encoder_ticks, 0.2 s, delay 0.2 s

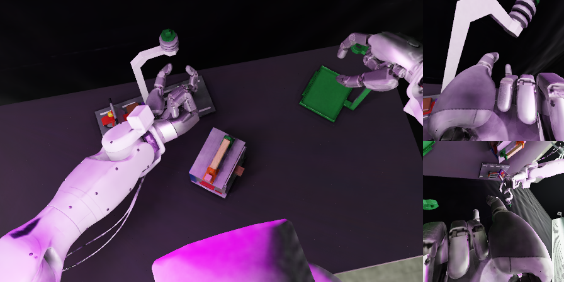R joints 128 -84 -34 108 -60 9 -15, 488 -296 324, 23 49 -84, -93 36 -5, 36, tips -51 -71 201, -49 -117 200, -28 -77 98, -6 -78 91, 12 -85 82. L joints 72 -32 -2 73 108 -1 -20, 607 14 222, 88 -28 38, -20 -95 -25, 30, tips -47 77 196, -47 116 196, -26 79 99, -6 81 93, 13 87 83. Camera 172 34 1059, 29 -6 -96, -21 -98 0
3510,1094,1661,3274,1361,2147,1882,36,-51,-71,201,-49,-117,200,-28,-77,98,-6,-78,91,12,-85,82,2869,1680,2020,2881,3280,2035,1826,30,-47,77,196,-47,116,196,-26,79,99,-6,81,93,13,87,83

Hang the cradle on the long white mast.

3462,1027,1618,3213,1449,1970,1860,35,-51,-71,201,-49,-117,200,-28,-77,98,-6,-78,91,12,-85,82,2869,1680,2020,2881,3280,2035,1826,32,-47,78,196,-46,115,196,-26,79,99,-6,81,93,13,87,83
